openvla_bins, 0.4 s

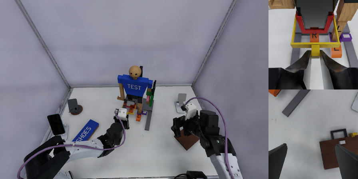R 248 192 680, -32 -15 94, 92 -28 27, 89. L -51 163 775, 22 -63 74, 97 14 -17, 14. Camera 836, 0 -69 -72

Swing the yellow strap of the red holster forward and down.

128 128 128 128 128 128 255 131 133 140 132 129 128 19
